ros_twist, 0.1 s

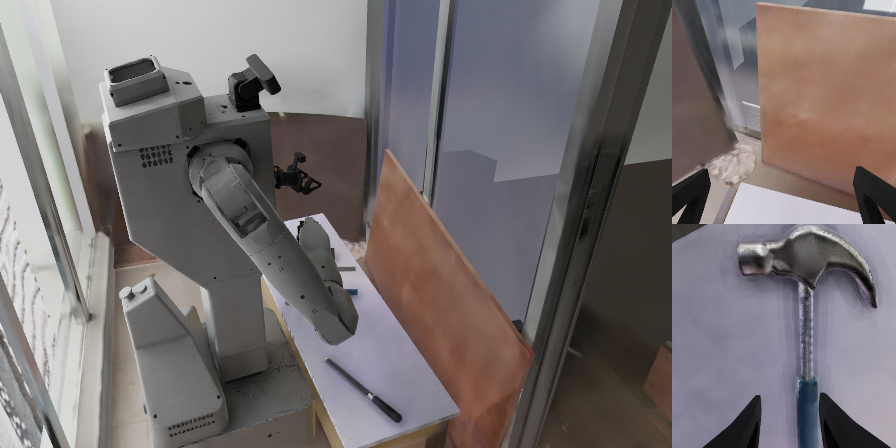R 288 73 84, 1 3 -100, 39 92 3, 36. L 434 463 232, 91 21 -36, 23 -97 0, 89. Camera -225 -1433 1402, 31 77 -56, 93 -37 0

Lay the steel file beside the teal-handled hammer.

right_twist: {linear: {x: 0.028, y: -0.276, z: 0.013}, angular: {x: 0.00, y: -0.06, z: -0.56}}
right_gripper: {position: 0.053}
left_twist: {linear: {x: 0.000, y: 0.000, z: 0.000}, angular: {x: 0.00, y: 0.00, z: 0.00}}
left_gripper: {position: 0.089}
